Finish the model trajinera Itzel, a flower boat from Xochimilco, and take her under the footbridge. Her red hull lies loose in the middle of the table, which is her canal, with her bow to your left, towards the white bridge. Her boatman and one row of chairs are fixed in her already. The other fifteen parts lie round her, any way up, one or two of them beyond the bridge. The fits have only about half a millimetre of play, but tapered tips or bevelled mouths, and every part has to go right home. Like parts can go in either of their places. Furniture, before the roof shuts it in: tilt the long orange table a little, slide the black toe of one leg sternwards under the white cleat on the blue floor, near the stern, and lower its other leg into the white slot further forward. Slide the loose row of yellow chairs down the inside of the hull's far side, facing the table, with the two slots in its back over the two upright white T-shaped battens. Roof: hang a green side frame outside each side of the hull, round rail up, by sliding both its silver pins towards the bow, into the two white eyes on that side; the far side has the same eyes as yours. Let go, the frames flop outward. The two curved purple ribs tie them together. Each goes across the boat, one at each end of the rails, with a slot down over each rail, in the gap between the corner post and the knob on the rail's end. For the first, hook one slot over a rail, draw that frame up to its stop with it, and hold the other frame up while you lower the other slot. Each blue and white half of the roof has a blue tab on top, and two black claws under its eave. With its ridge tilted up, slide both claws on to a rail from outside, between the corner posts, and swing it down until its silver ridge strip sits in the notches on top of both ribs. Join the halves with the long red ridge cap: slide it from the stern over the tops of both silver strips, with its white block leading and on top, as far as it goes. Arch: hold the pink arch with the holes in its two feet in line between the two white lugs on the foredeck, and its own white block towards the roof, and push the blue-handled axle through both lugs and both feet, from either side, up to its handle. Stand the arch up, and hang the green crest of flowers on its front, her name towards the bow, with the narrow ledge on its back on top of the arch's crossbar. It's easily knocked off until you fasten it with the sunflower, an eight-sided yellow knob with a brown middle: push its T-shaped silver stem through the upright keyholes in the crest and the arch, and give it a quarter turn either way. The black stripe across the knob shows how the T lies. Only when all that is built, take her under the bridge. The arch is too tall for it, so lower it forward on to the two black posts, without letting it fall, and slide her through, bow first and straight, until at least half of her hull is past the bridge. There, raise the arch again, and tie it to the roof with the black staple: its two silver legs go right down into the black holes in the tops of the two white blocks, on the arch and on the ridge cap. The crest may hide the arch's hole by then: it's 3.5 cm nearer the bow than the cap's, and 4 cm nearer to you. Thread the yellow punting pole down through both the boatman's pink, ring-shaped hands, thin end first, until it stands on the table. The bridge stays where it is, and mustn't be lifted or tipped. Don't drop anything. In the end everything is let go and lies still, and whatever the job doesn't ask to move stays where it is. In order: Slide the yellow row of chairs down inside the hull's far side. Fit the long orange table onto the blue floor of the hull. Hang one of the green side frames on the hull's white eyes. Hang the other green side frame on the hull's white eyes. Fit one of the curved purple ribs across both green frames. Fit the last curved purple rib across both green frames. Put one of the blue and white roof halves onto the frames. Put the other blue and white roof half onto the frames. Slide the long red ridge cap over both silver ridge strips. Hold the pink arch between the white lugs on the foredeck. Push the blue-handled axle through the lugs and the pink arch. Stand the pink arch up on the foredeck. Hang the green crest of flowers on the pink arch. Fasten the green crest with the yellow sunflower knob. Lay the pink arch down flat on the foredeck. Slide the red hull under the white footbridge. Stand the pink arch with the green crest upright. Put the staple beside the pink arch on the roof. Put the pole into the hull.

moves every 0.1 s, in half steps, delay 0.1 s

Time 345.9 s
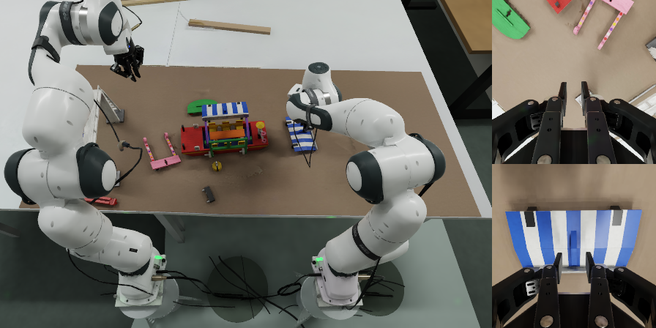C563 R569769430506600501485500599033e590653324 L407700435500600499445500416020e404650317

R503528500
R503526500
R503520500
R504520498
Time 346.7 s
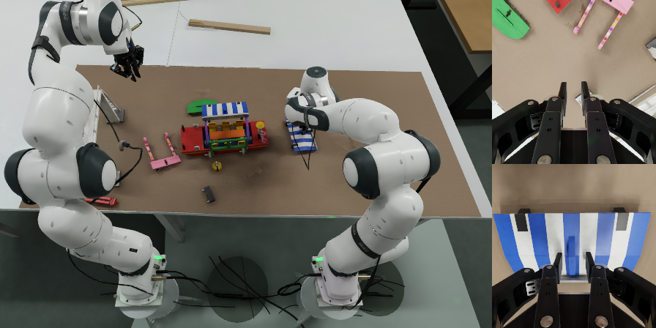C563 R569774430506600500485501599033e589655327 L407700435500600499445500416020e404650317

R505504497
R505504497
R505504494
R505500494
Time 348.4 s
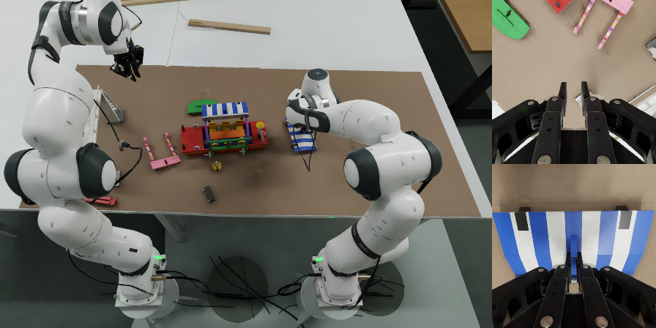C563 R570775430506600501485499599009e589654326 L407700434500600500445500416020e404650317

R499500501500498500492
R499500501500500500492
hold
hold
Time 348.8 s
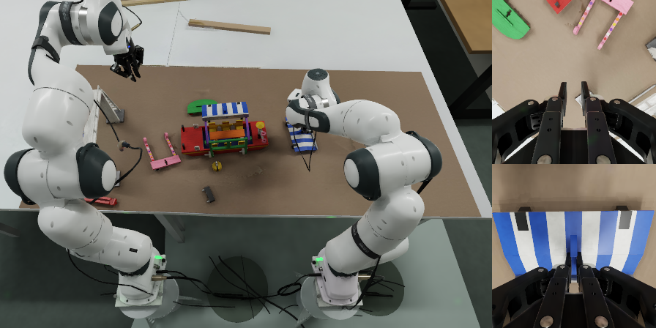C563 R569775430506600502484499599009e589654325 L407700434500600499445500416020e403650317

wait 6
R499490501
R499478501
R499456501
R500434500
R494398492503490497492
R488368487505480494492
R476348479509466490492
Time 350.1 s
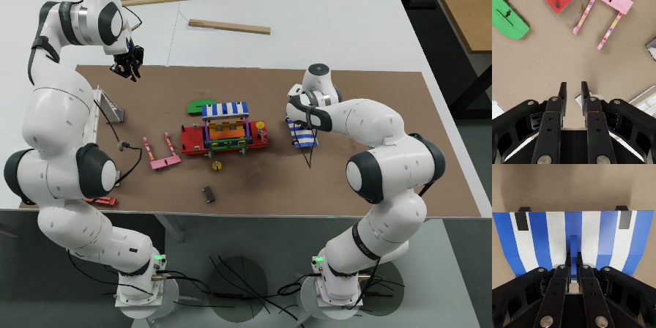C563 R569767431506600504482497598009e590653322 L407700434500600499445500416020e403650317

R470338473512458487492
R464342468513454485492
R461352466515452484492
R452370463513450482492
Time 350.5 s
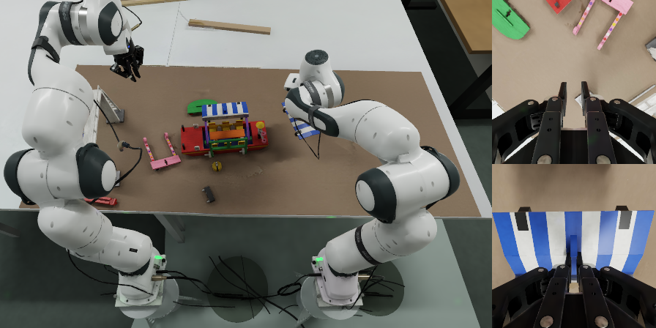C563 R564744430510598515462490592009e592649310 L407700434500600499445500416020e403650317

R445386462513450482492
R432406459513450482492
R424420456513450482492
R419440453512452484492
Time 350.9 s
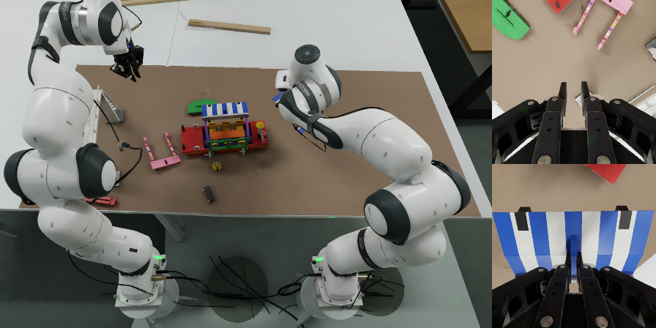C563 R555726427513595528439485578009e594647300 L407700434500600499445500416020e403650317

R420456451512456484492
R435472456509464487492
R435482459509466490492
R430488462511466491492
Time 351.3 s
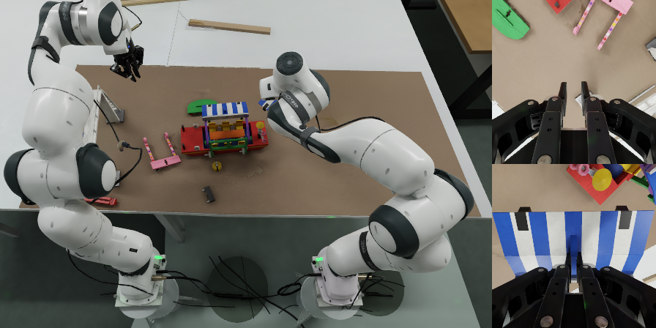C563 R542719421513592537423486562009e594647294 L407700434500600499445500416020e403650317

R428490463511466491492
R423494461511466491492
R418498460512466492492
R417500461512466492492
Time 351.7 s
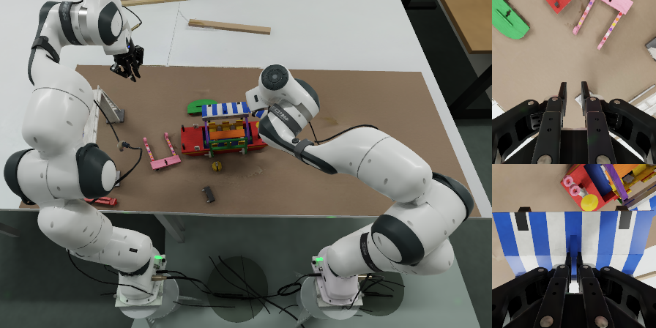C563 R530718416511589545413487548009e594647291 L407700434500600499445500416020e403650317

R415502460514464491492
R415502460512464489492
R417502461512466489492
R417506461511466491492
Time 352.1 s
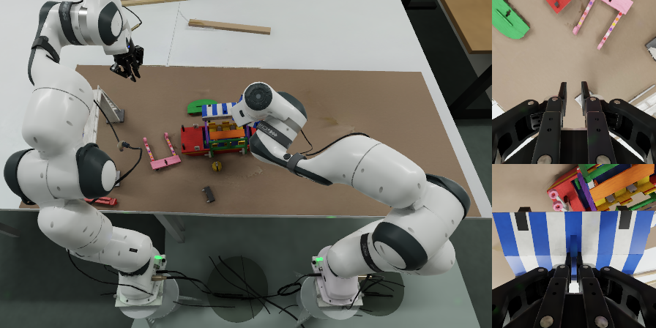C563 R517718411507585553406489531009e593647290 L407700434500600499445500416020e403650317

R414510464512464492492
R417514467511466491492
R417526470511466491492
R416536471511464491492
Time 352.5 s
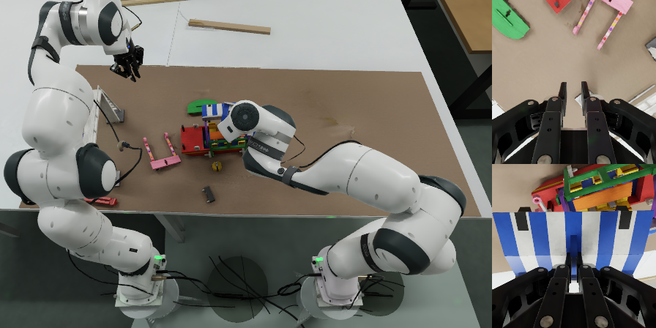C563 R504718405502580559401492514009e592647289 L407700434500600499445500416020e403650317

R419542474511466491492
R429556480508470491492
R441560485507476493492
R453560490504482496492
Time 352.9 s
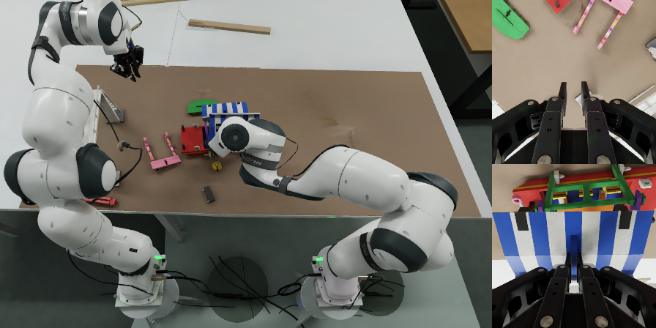C563 R494724401496576564400498496009e590648291 L407700434500600499445500416020e403650317

R464548495503488500492
R474542499500494503492
R482536503
R488532505
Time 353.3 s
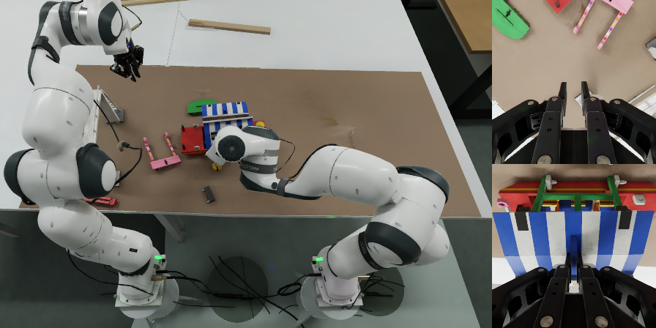C563 R489731400493575566401501488009e587648294 L407700434500600500445500416020e403650317

R489530504
R492522503
R493520505
R493520505
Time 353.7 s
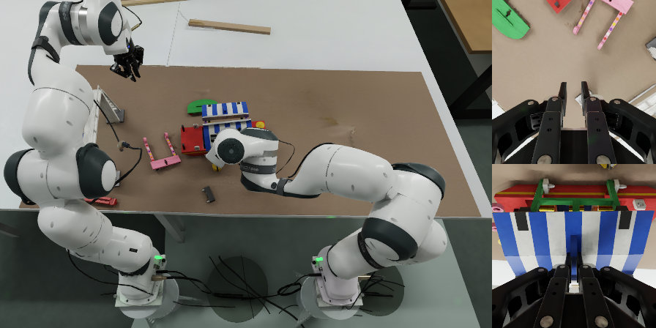C563 R488735400493575565401501488009e586648296 L407700434500600499445500416020e403650317

R495522506
R493524507
R495518506
R495514506
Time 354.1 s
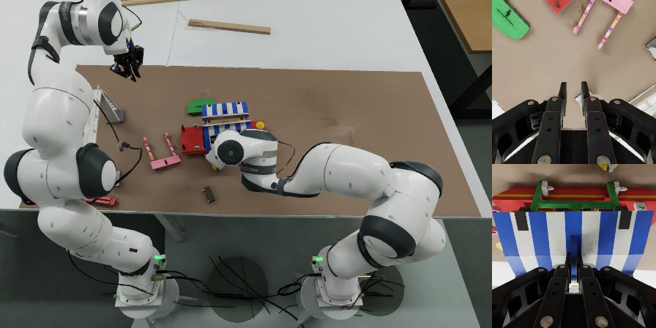C563 R488737400493575565401501487009e585648297 L407700434500600499445500416020e403650317

R495508506
R496506504
R496504504
R496504504
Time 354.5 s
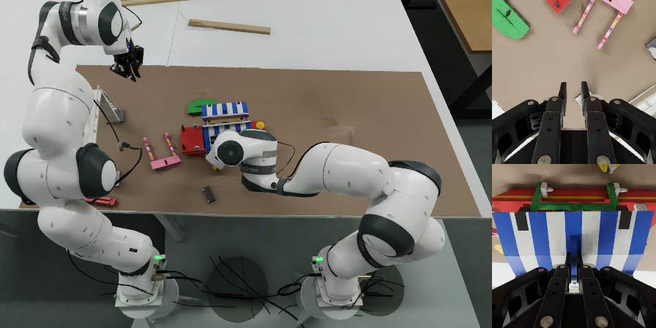C563 R488738400493575565401501488009e585648298 L407700434500600499445500416020e403650317

R498504506
R499504504
R499502504
hold
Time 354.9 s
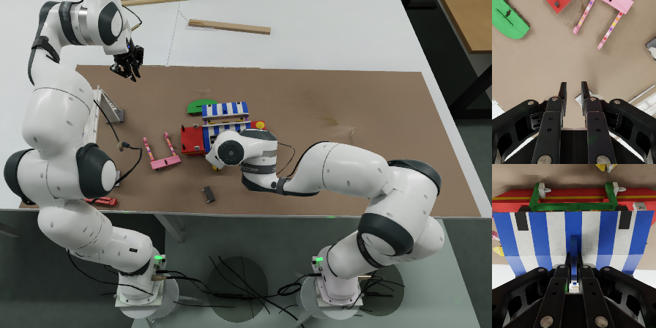C563 R488739401492575565401500489009e585648299 L407700434500600499445500416020e403650317

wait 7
R497498503
R496498507
R498500511
R497502513
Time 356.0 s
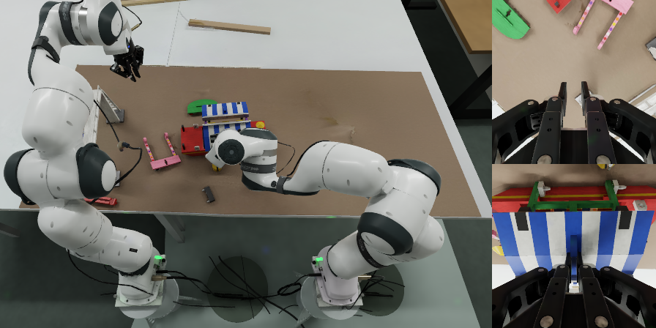C563 R488738402492575565401499489009e585648299 L407700434500600499445500416020e403650317

R495502514497498500492
R495502514
R496502510
R498502506
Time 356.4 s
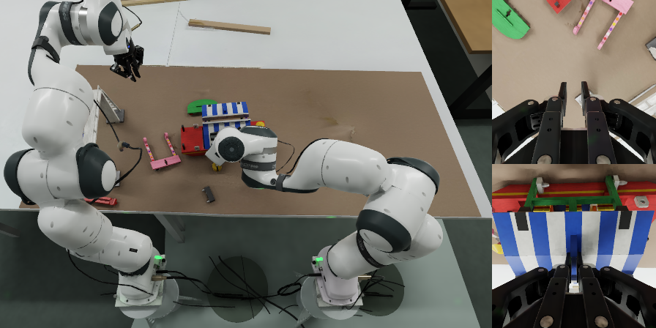C563 R488738404492575565401498489009e584648300 L407700434500600499445500416020e403650317

R497502503
hold
hold
hold
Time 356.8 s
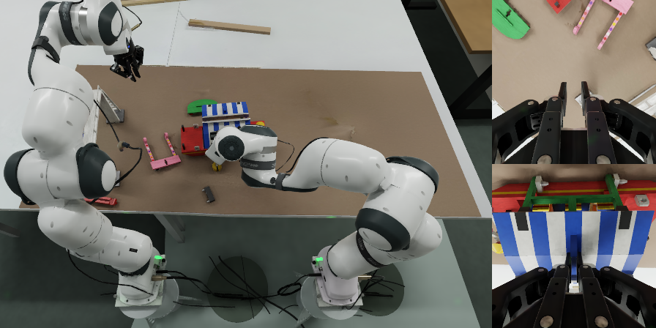C563 R487738404491575565401498489009e584649301 L407700434500600499445500416020e403650317

hold
hold
hold
hold
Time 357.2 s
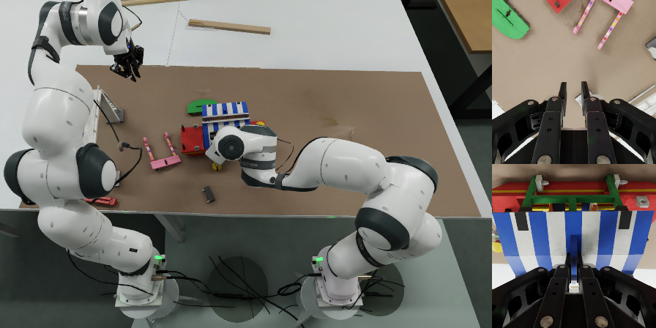C563 R487738404491576565401499488009e584649301 L407700434500600499445500416020e403650317

R501500501
R500500506
R501500508499500499492
R499500510
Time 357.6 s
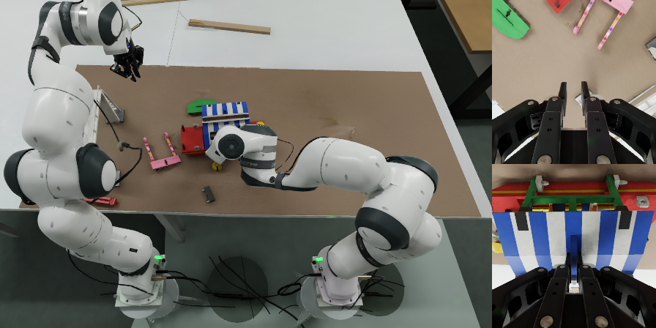C563 R487738405491576564401499488009e584649301 L407700434500600499445500416020e403650317

R498500511
R498500511497500497492
R498502514
R498502514496500499492
